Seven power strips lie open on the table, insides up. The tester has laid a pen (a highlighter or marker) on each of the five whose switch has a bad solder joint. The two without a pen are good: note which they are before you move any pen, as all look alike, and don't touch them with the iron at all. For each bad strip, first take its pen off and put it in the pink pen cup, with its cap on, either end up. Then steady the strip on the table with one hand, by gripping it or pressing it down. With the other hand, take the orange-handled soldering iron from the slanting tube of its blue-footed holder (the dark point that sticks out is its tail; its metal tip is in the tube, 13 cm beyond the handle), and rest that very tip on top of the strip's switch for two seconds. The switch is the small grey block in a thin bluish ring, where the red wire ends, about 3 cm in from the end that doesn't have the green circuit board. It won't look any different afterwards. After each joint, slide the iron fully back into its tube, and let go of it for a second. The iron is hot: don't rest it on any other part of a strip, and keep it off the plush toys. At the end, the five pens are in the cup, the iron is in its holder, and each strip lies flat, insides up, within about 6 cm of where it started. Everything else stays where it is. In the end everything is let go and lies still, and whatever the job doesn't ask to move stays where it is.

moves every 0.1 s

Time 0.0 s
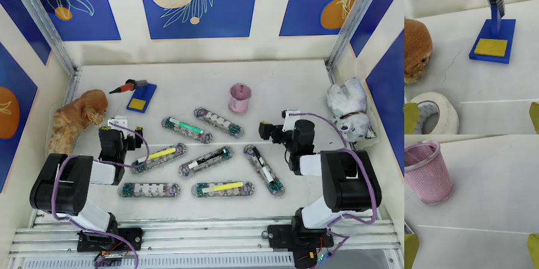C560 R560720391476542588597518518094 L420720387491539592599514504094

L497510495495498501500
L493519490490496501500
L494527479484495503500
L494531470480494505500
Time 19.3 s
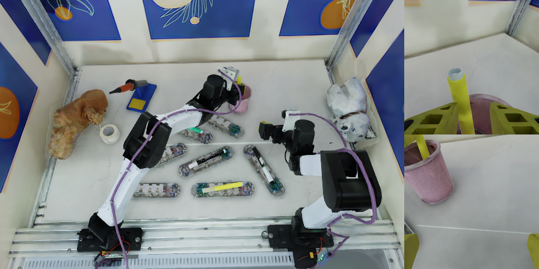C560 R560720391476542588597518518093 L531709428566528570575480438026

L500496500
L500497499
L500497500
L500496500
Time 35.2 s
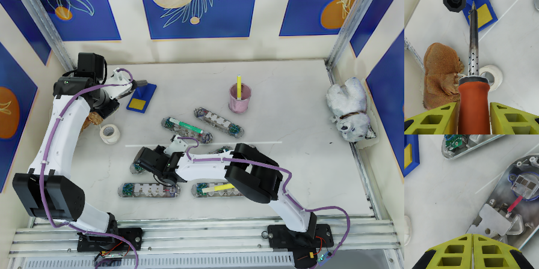C560 R457729365480567571572560464000 L419679384489586550568543440026

R499501500500500500500 L520508490495528501490
R499504500500500499500 L521509493495529501490
R500508500499500498500 L521510493495529501490
R501511497497500497500 L522510494495529501490
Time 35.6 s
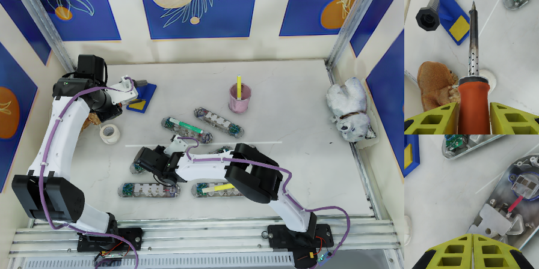C560 R457729365480567571572560464000 L424680381502589546547540421026

R502515493494500497500 L522511494494530501490
R502515494494500497500 L523511495494530500490
R502515494494500496500 L524511496494531500490
R500513494495499496500 L525508497494531500490
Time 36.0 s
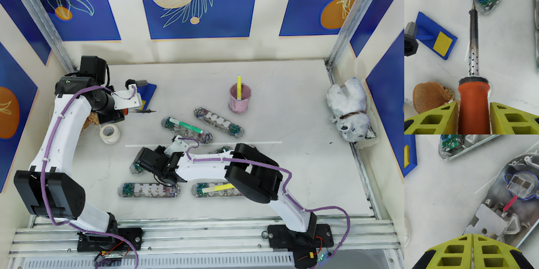C560 R458729365481568571571559462000 L428684378511592538524535409026

R499513495495499496500 L525506498495530500490
R498512495496498497500 L526506497495530499490
R498512495496498497500 L526508495494531499490
R499513495496498497500 L526509494493531499490
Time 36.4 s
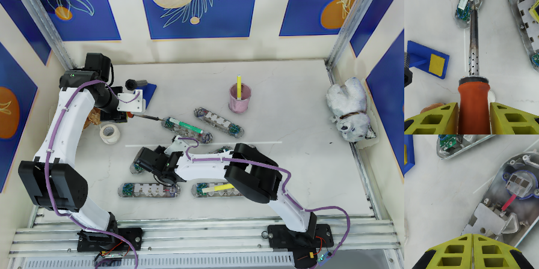C560 R457730364481569570571558462000 L433685378519594530499530405026

R499511496497498498500 L526509494493531499490
R500510496497499498500 L526513495492529499490
R501510496497499498500 L525517496491527499490
R501509496497499498500 L521524500489519499490
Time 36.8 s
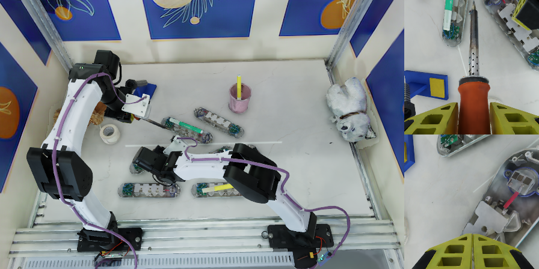C560 R456730364481569570571558461000 L438688378523595520477525406026

R502509496 L517527501488513498490
R503508497 L514527502489508498490
R503508497 L511518499492506498490
R503508497 L511514498493504498490
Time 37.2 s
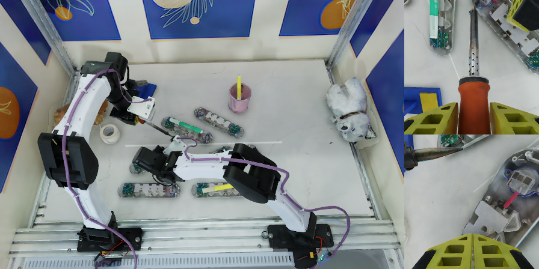C560 R456730364481569570571558461000 L440696380523597509468516406026

R503507497 L510512498493503498490
R503507497 L510514498493503498490
R503507497 L509516497492503498490
R503508497 L509515496492503498490
